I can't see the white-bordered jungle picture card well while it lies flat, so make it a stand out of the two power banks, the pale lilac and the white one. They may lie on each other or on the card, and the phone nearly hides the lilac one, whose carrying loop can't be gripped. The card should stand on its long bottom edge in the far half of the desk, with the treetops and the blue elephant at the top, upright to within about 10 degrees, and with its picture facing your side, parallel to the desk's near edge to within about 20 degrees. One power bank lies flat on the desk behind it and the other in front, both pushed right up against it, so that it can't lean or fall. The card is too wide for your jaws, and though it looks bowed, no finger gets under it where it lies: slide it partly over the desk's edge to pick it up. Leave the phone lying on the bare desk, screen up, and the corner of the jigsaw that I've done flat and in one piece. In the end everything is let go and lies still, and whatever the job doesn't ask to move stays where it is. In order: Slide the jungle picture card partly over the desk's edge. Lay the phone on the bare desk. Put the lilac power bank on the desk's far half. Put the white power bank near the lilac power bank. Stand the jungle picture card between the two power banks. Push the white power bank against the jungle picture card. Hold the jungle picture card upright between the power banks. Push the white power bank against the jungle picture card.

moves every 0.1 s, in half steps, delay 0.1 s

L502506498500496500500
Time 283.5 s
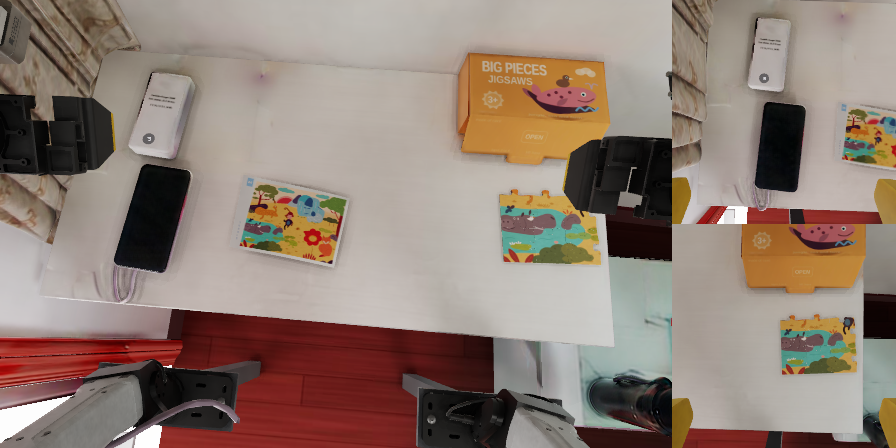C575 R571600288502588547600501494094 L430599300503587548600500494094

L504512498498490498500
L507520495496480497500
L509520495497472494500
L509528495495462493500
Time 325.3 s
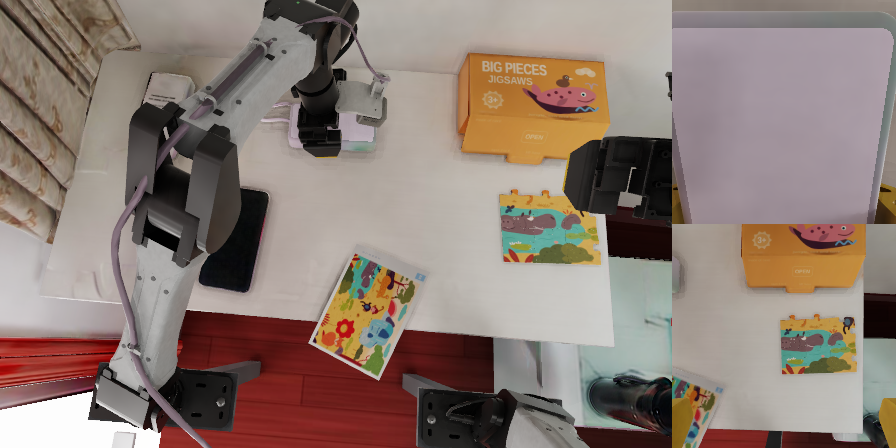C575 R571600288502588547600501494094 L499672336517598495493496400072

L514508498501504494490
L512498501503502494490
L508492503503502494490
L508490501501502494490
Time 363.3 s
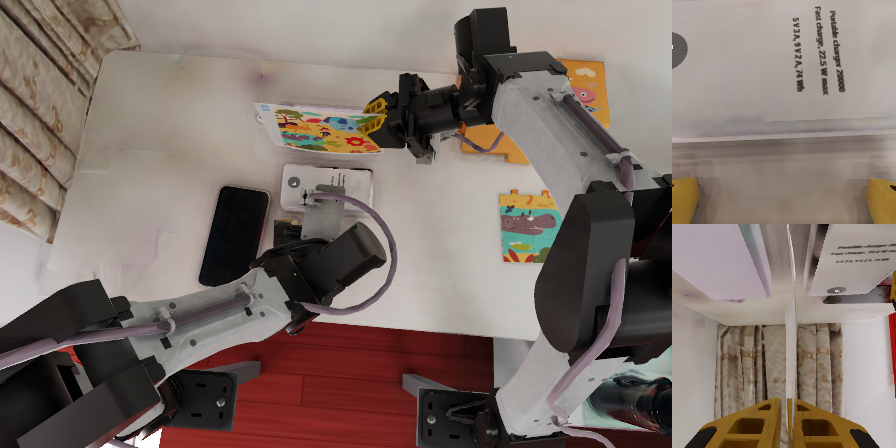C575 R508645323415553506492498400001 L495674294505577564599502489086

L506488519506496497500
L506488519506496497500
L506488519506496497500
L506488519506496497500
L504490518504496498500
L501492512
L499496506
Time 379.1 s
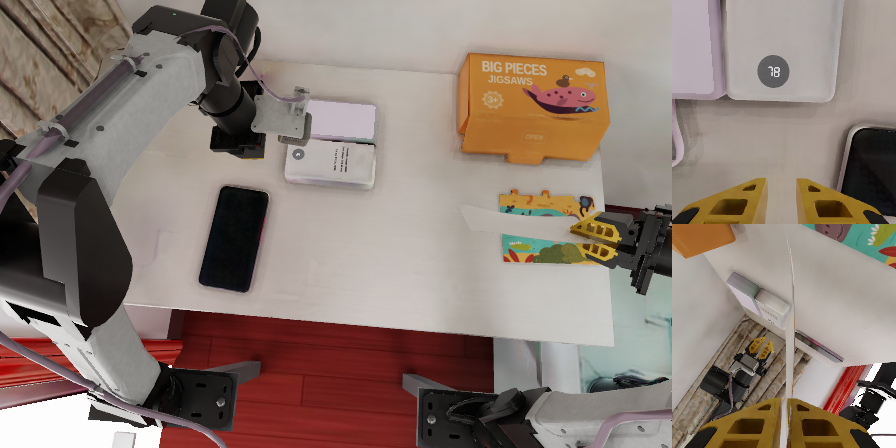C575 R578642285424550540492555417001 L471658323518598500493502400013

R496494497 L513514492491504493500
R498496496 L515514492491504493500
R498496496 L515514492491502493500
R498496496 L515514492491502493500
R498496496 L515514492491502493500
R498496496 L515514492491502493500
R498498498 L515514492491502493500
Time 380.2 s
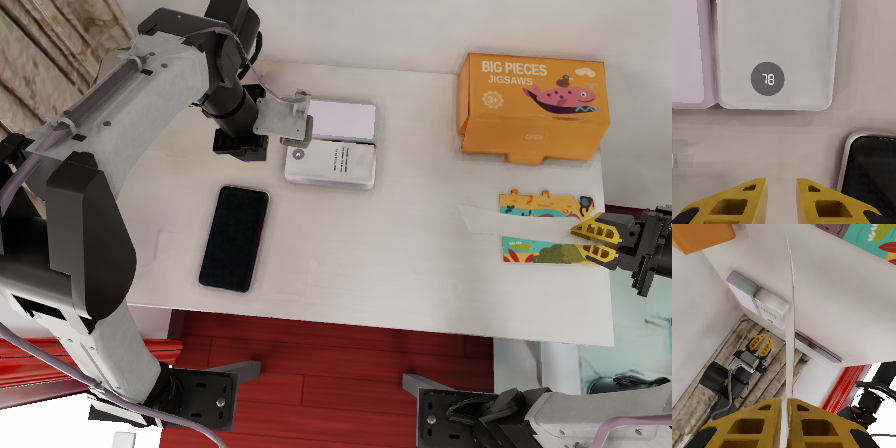C575 R578641284424551540493555417001 L472660322520598498493499400013

L506498497
L504498498
L504500498
L504500498
L504500498
L504500498
L504500498
hold
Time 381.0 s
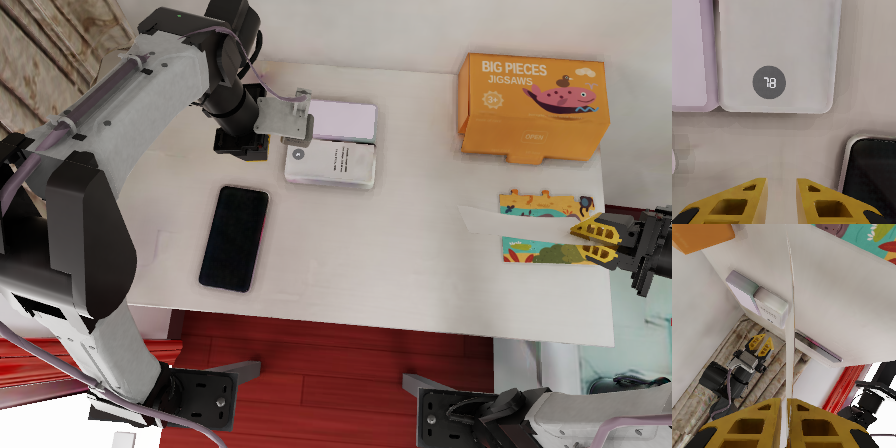C575 R578641284424551540493555417001 L472660322520598497493499400013

hold
hold
L502506500
L502514500
L502534502
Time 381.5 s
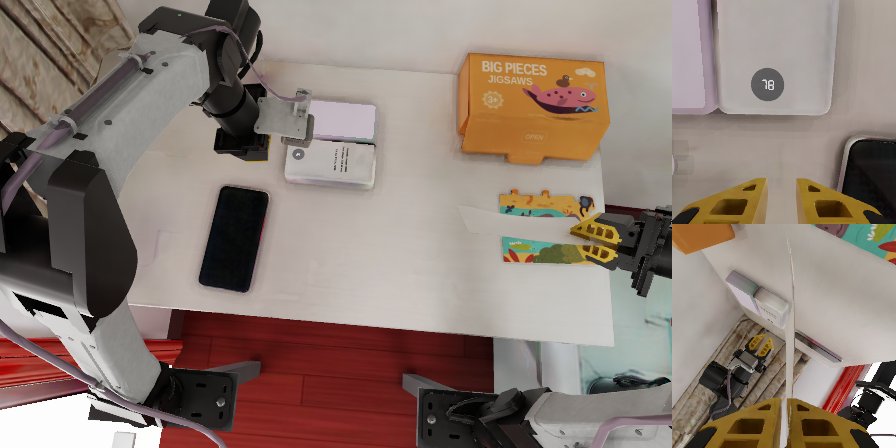C575 R578641284424551540493555417001 L473660322521598497492498400013

L504552502
L503564494
L502568484494502503500
L508552483494500503500
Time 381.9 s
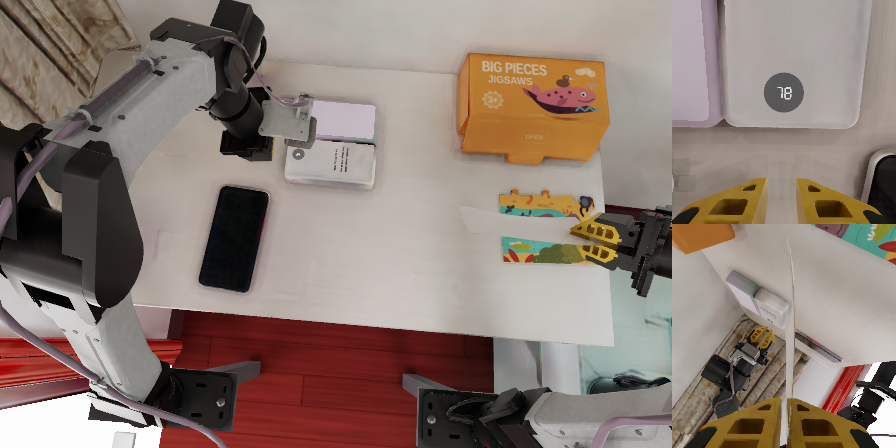C575 R578641284424551540493555417001 L473666325522598499492500400013

L516540482
L529522488498500502500
L536510494500498502500
L537506493
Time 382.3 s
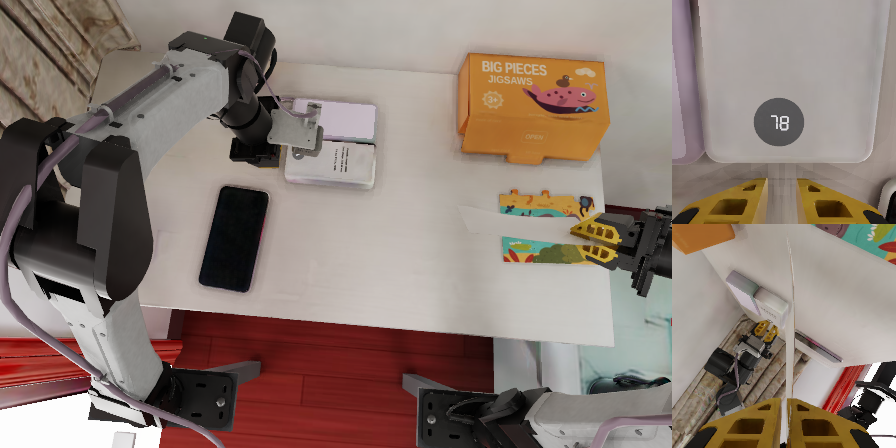C575 R578641284424551540493555417001 L476671324521598497490500400013

L540502497
L542502497
L543506493
L541506493500496500500
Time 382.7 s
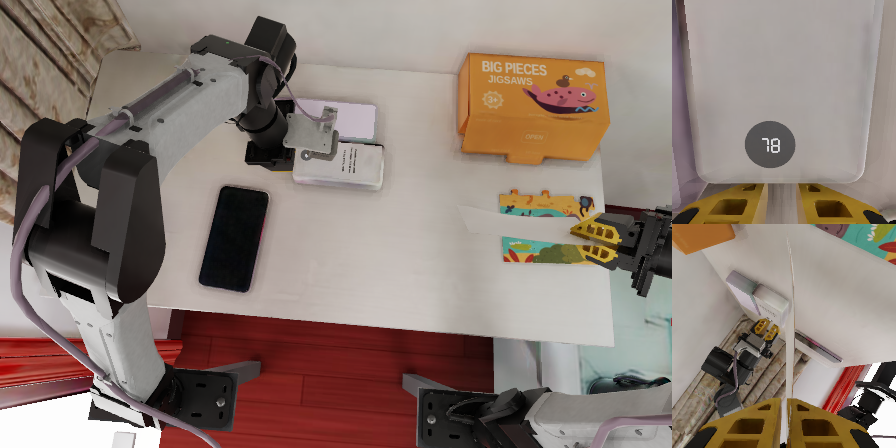C575 R578641284424551540493555417001 L482671323521598497490499400013

L541508491
L532500494
L524490495
L510470501
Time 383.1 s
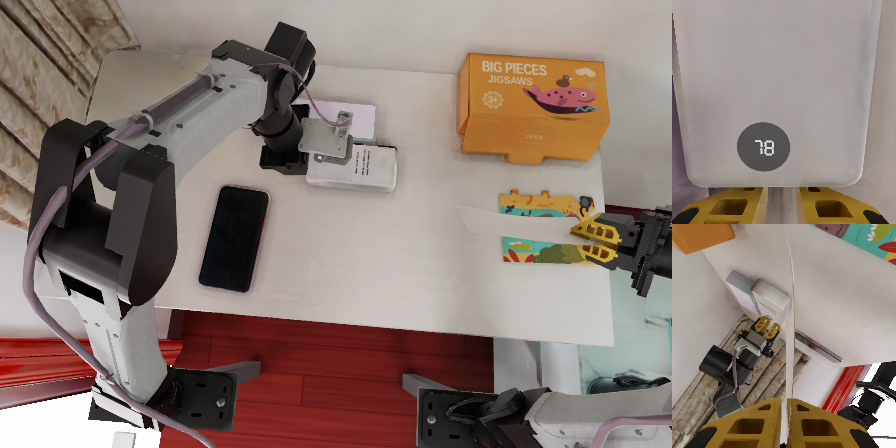C575 R578641284424551540493555417001 L487672321520598497490499400013

L502454502
L512438503502496500508
L523424505506496497508
L551426506508496497533
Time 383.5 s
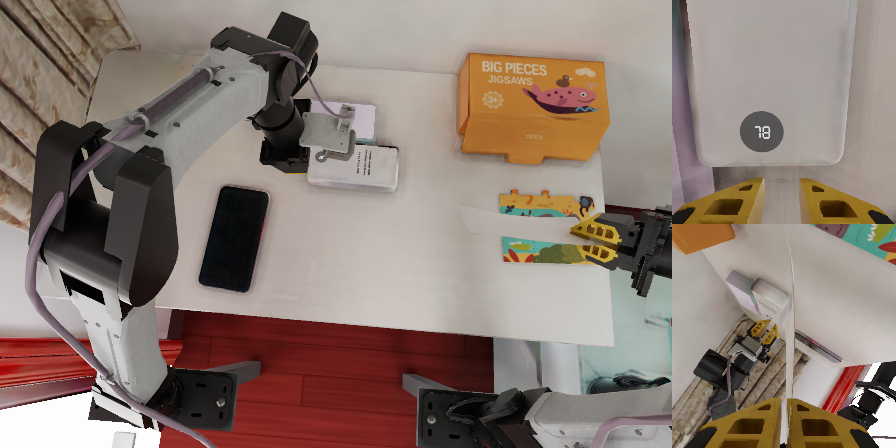C575 R578641284424551540493555417001 L487667321519598494491496401019

L570434500506496497530
L558454499504496498514
L560478497502494500524
L566496494498492502524
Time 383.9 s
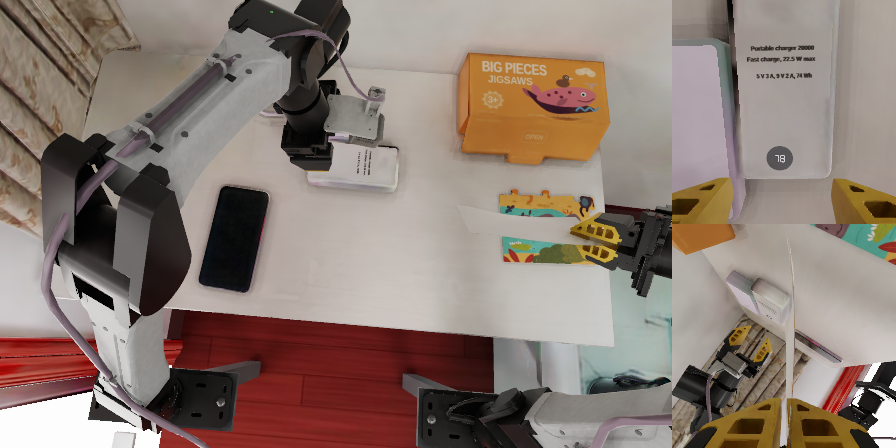C575 R578641284424551540493555417001 L497656321522598497489500401056

L566498494498492502512
L573498491500494502516
L566500494500492502516
L558504497500492504508
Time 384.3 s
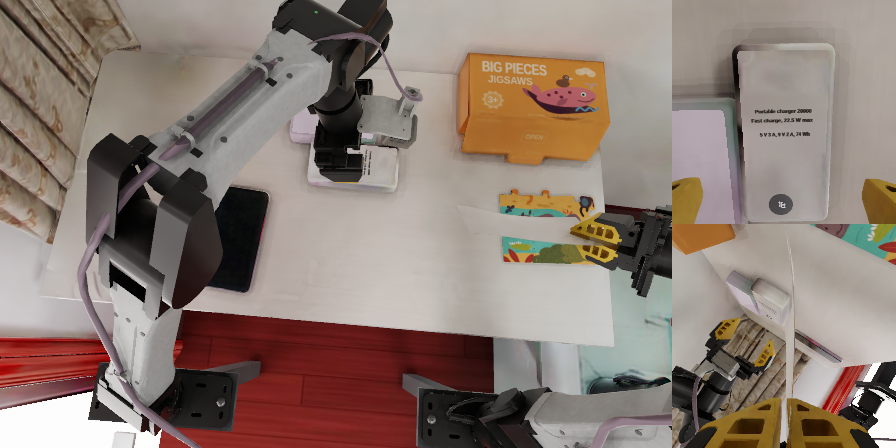C575 R578641284424551540493555417001 L509655320522598496488499401085

L544506497500492504500
L534508500500492504505
L528506501500492504505
L524508501502492504500
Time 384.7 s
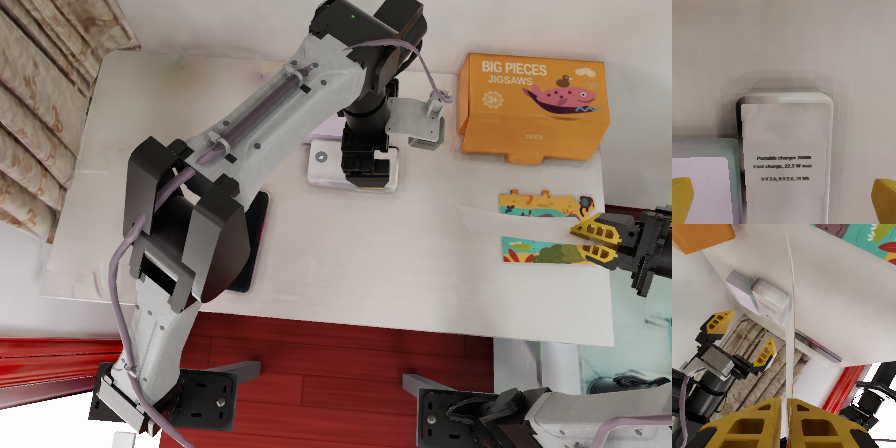C575 R578641284424551540493555417001 L517656320522597496489498401092

L520508500503494506500
L516508498501494506500
L514506502503494506500
L512510501502494504500
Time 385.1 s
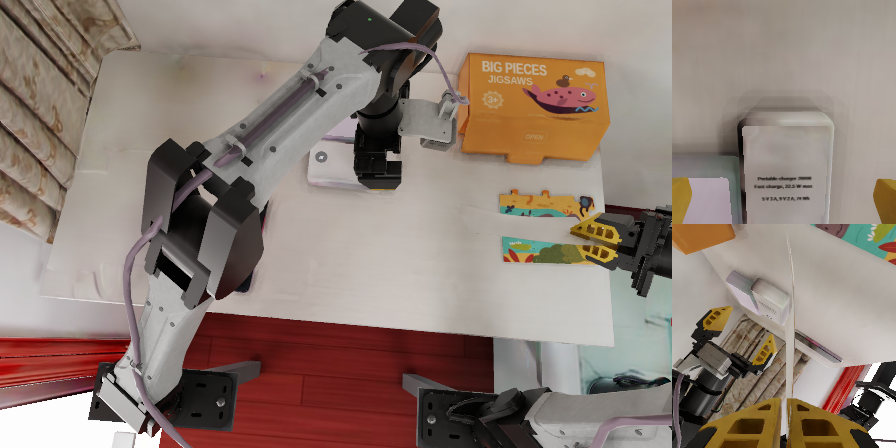C575 R578641284424551540493555417001 L521656319522597496490498401093

L512512501502494504500
L508512499501496506500
L506510501503496506500
L502506502502496504500
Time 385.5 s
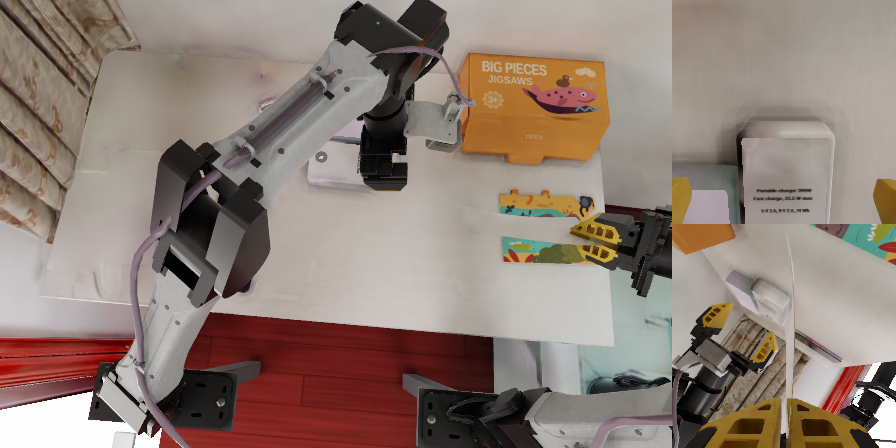C575 R578641284424551540493555417001 L523658319522597495490497400093

L500502500502496504500
L498502500503496506500
L498502500503496506500
L496506498505496505500
L494508497507496507500
L491520493505496505500
L491522493504498503500
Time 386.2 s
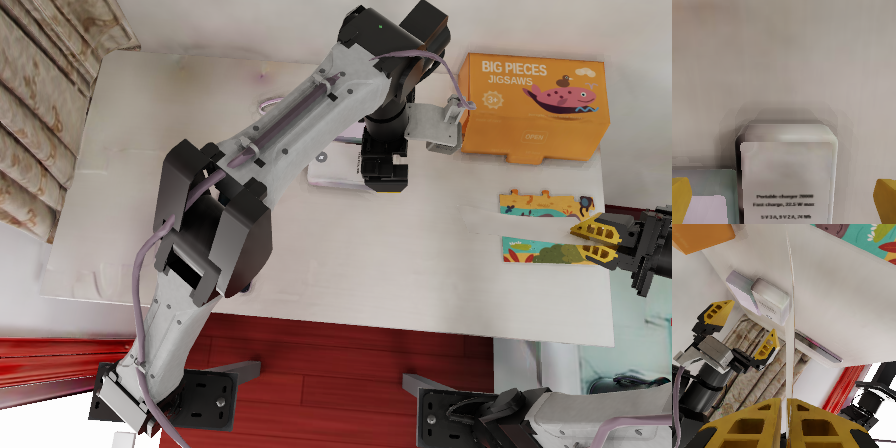C575 R578641284424551540493555417001 L523660319521598496490498400093

L489520495506498503500
L492514499506498501500
L490518499506498503500
L490520499504498503500
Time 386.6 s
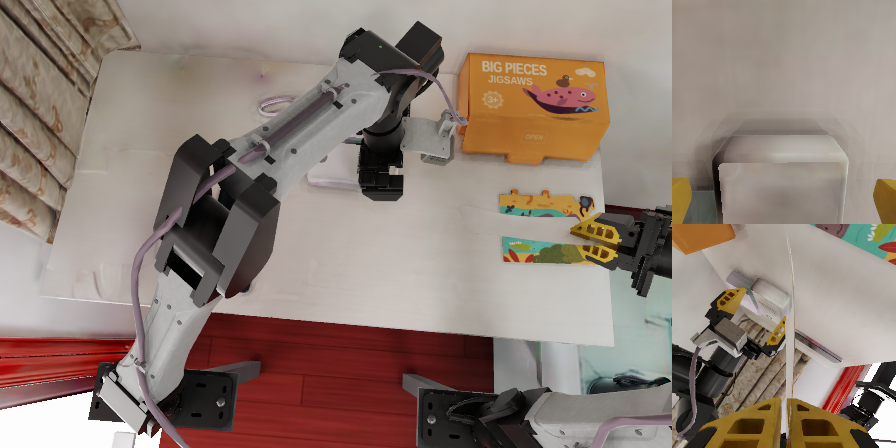C575 R578641284424551540493555417001 L522668318520598495490497401093

L490518497
L490518497
L490520497
L488520497503498506500
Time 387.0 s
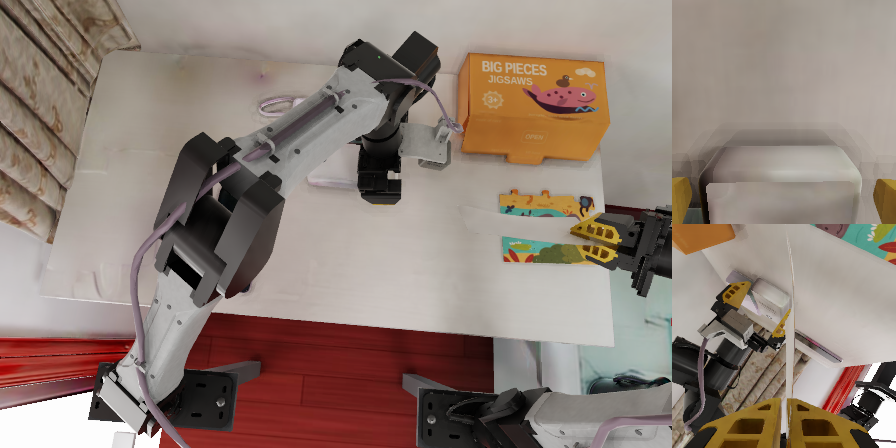C575 R578641284424551540493555417001 L522672318520598495490497401093

L490516499503498506500
L490514499503498506500
L492516499
L492516499500498504500
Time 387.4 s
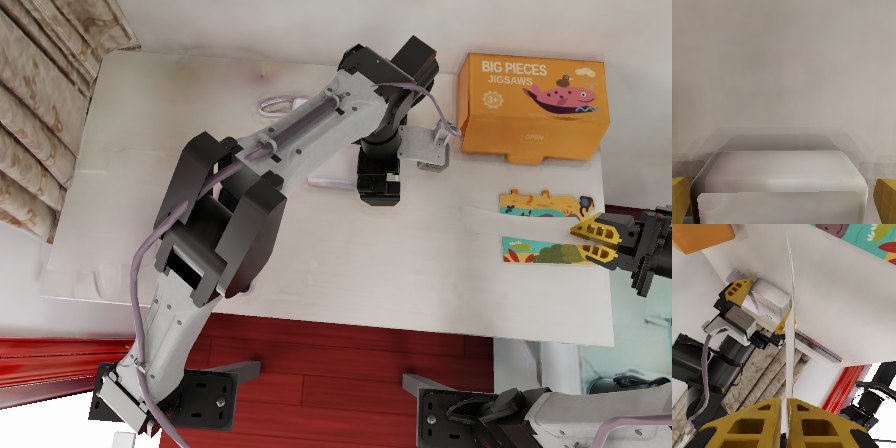C575 R578641284424551540493555417001 L522673318520598495490497401093

L494512501
L496510500502498502500
L498506500502498502492
L498504500502498502492
L496504498500498502484
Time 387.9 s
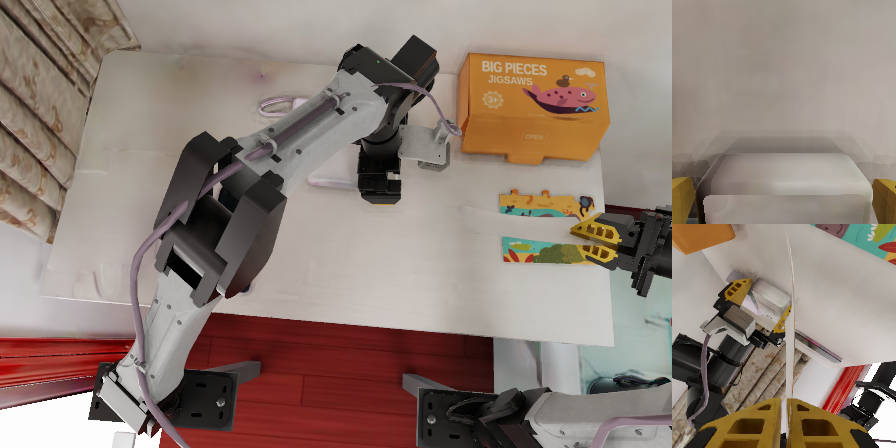C575 R578641284424551540493555417001 L522673319521598496490498400088

L496506498500498502484
L496504498500498502484
L496504498500498502484
L496504498500498502492
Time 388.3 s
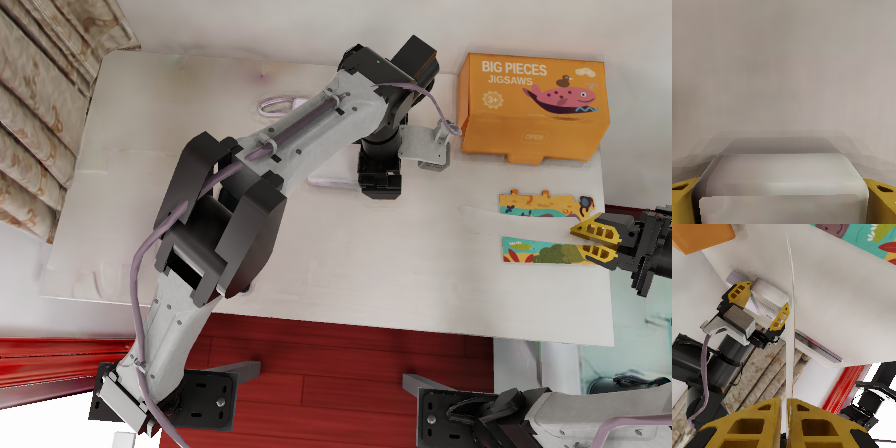C575 R578641284424551540493555417001 L522673319521598496490498401074

L496504498500498502492
L496504498500498502492
L498506498
L496506498
L496504498
L496504498
L496504498
L496506498
L493498493502496504490
L490492485504494503490
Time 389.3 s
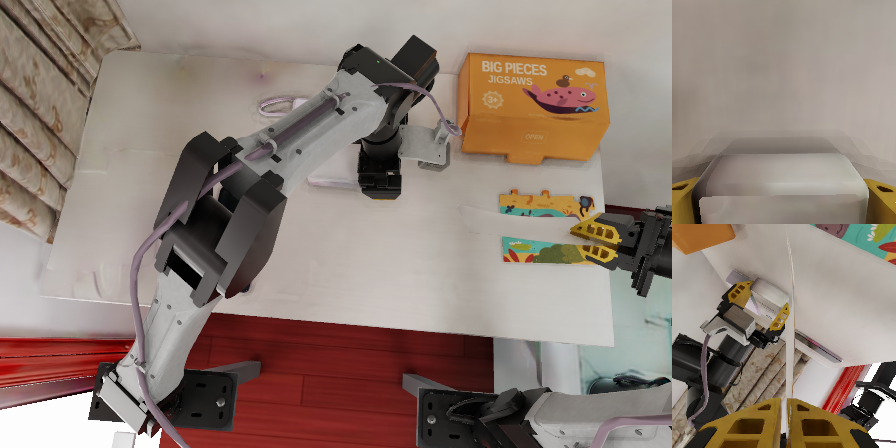C575 R578641284424551540493555417001 L522673319521598496490498401074

L485490474504492503490
L481490462503492506490
L479490458501492506490
L477488458502494504490
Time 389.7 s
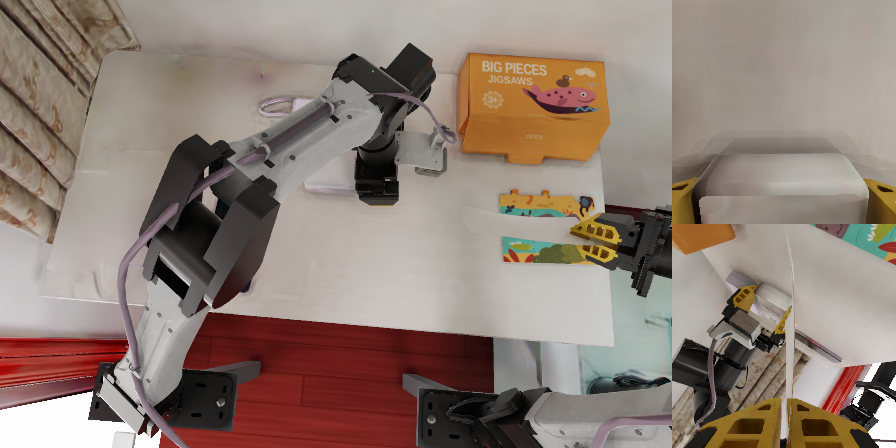C575 R578641284424551540493555417001 L521673315521598497493499400074

L470488471502494504490
L466490482502496504490
L467488492
L473488493
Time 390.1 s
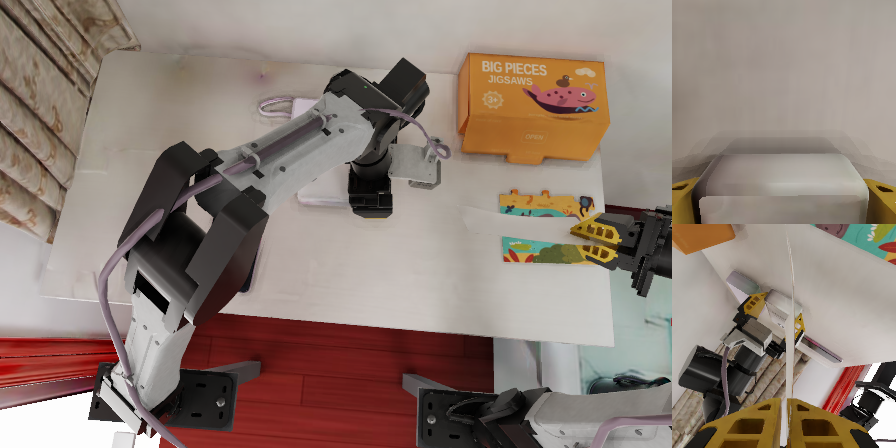C575 R578641284424551540493555417001 L518673311521598497494498400074

L473490495
L471490495502498502490
L467490496
L469492498
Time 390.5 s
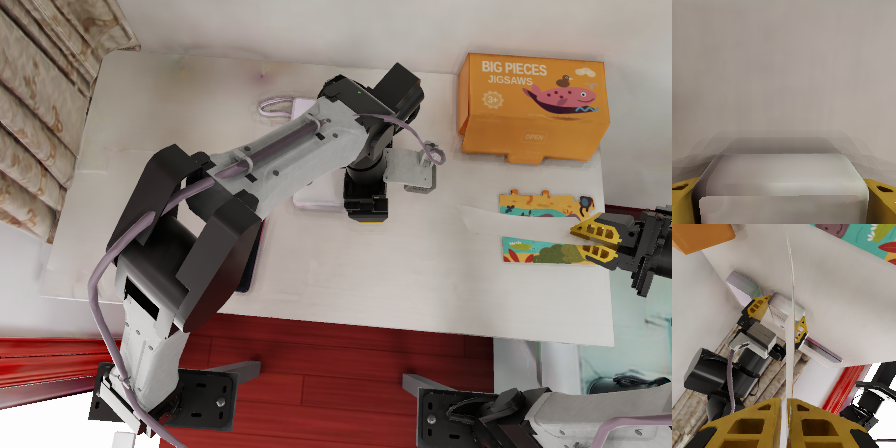C575 R578641284424551540493555417001 L516673309521598497494498400074

L471494497500500502490
L473494497
L475494497
L478494499
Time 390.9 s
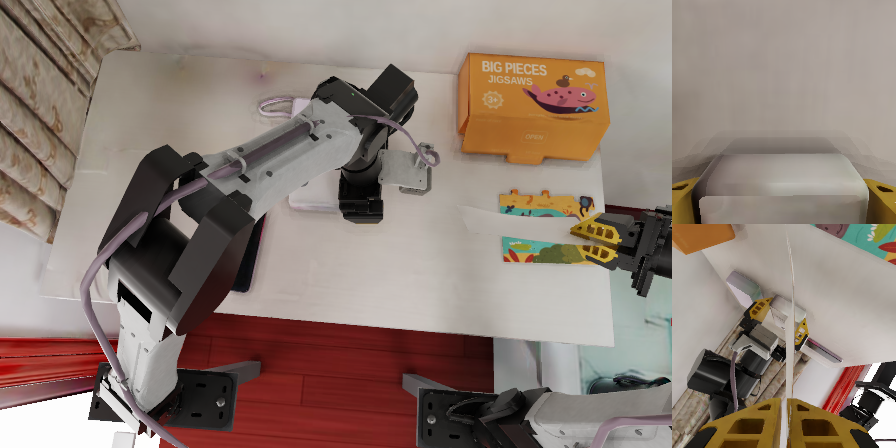C575 R578641284424551540493555417001 L515673309521598497493498400074

L480494498
L480494500
L480494500
L482494500
L482494500
L480494500
L482494500
L480494500
L480494500
L482494500
L482494500
L474488499502496502515
R500498500 L466482500504494502515
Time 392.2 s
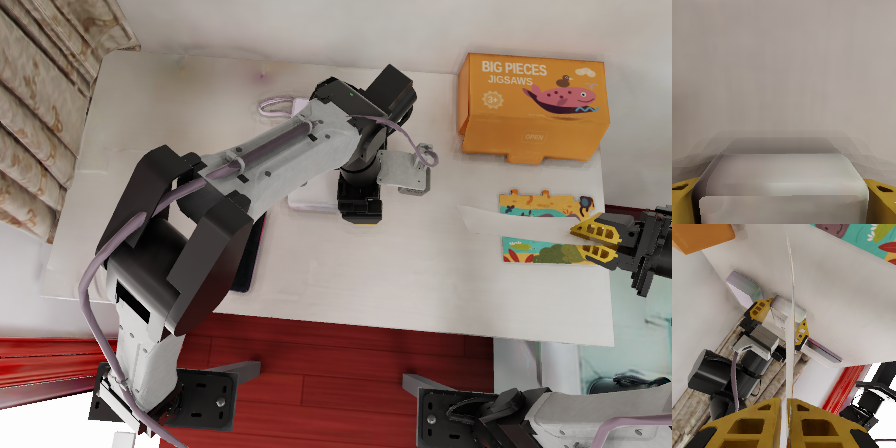C575 R578641284424551540493555417001 L514673309521598497493498400076

L475466509506496499510
L497440523511496495500
L503422524511498495500
L507408525513498494500
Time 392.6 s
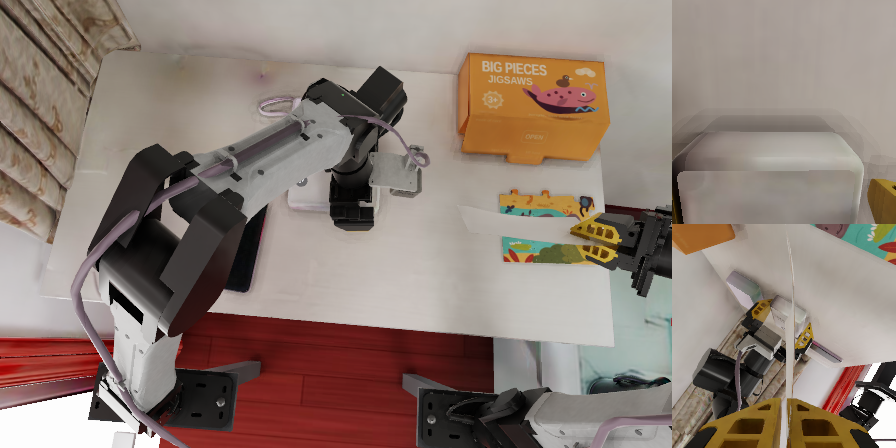C575 R578641284424551540493555417001 L511673308519598495494496400087

L510394519515498494500
L513384508518496496500
L507402487522488495500
L500424468523482493500
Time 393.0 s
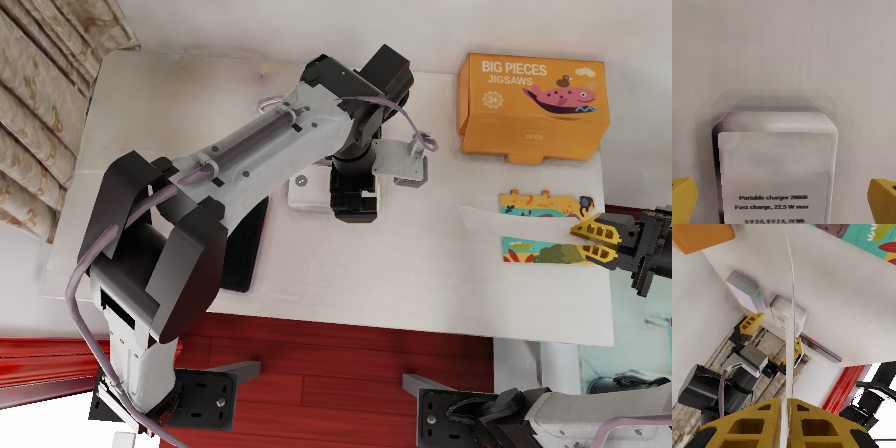C575 R578641284424551540493555417001 L511662308519598497495497400087

L489450439525474491500
L479468428527466491500
L470482433527460489500
L467486444527456487500
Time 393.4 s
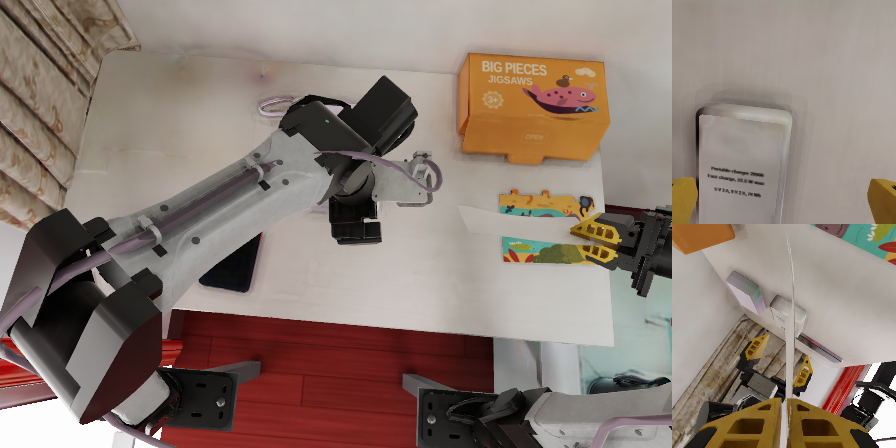C575 R578641284424551540493555417001 L511657298524596511505510401087

L463494462524452485500
R500500500 L464500472522450485500
R495496511 L466502484520450483500
R490494521 L465502490520450483500
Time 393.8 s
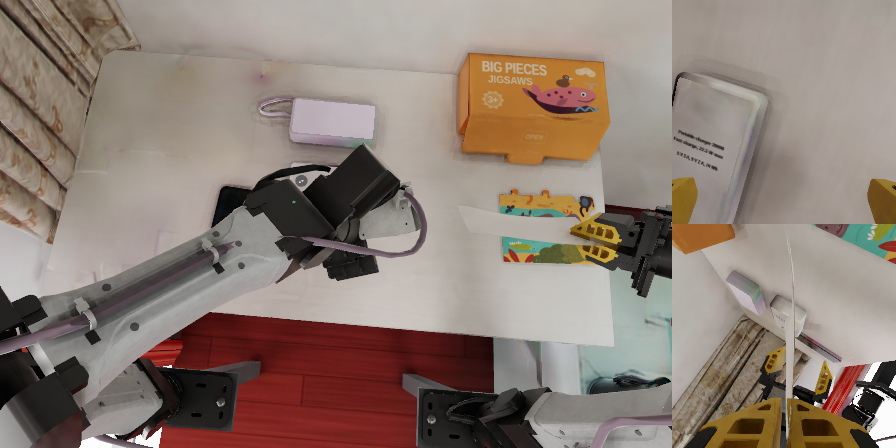C575 R578641284424551540493555417001 L508658290529592527525520405087

R483484546498502500499 L466502498520448481500
R476476569496502500499 L468500502518448482500
R470470582494504503499 L471498508516450482500
R464470583491506507499 L473496509514454484500
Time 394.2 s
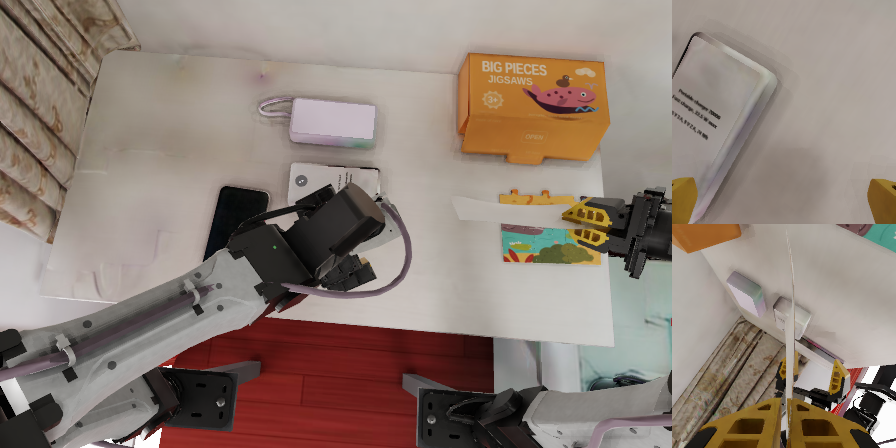C575 R575639290424553537497554416001 L504661288530586541546524415087

R463472579487508510499 L477492509512458484500
R457474578483508510499 L479490509512462484500
R453480576479508511499 L481490510512462484500
R448486573477508511499 L481490510512462484500
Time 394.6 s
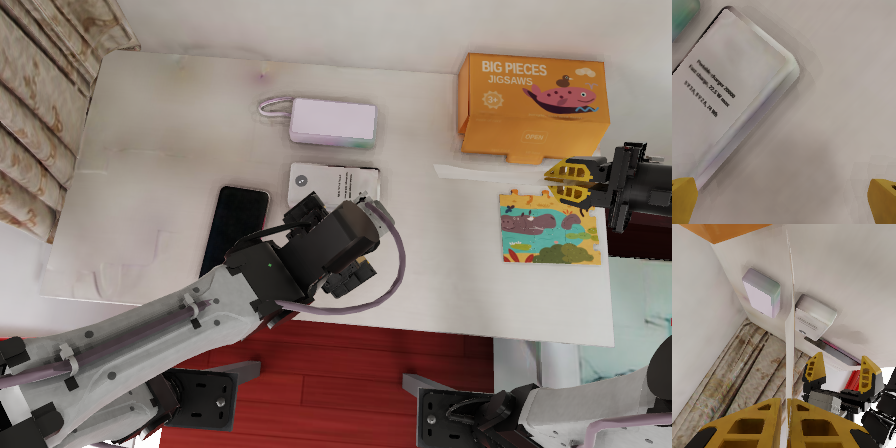C575 R568634302425556535498551414001 L502663289527583549562523425087

R442494567473510511499 L481494510510462487496
R435498562469510512499 L481496508508462487500
R431500559465508510499 L481500508508462487500
R430508553465508508499 L483502508508460487500
